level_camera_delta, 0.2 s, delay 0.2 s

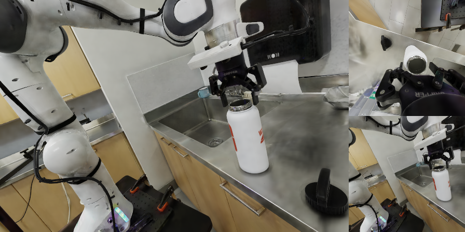R 146 166 434, 0 100 -2, -69 1 72, 88. Camera 641, -10 29 95, 94 34 0

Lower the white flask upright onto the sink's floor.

R501501501501500500501
